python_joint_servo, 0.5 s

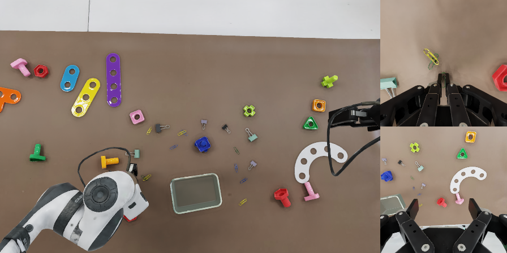R joints 4 -2 0 -96 0 93 10, 539 -356 346, -2 1 -100, -8 -100 -1, 88. L joints -30 -1 -5 -147 0 146 67, 390 183 13, 0 -1 -100, -99 12 0, 8. Camera 451 16 883, 15 -3 -99, 1 -100 3
right.servo_j([0.076, -0.039, -0.006, -1.670, 0.006, 1.618, 0.172])
right.gripper.move(0.088)
left.servo_j([-0.515, -0.021, -0.080, -2.562, -0.007, 2.540, 1.164])
left.gripper.move(0.008)

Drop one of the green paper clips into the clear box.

left.servo_j([-0.515, -0.025, -0.081, -2.559, -0.006, 2.522, 1.153])
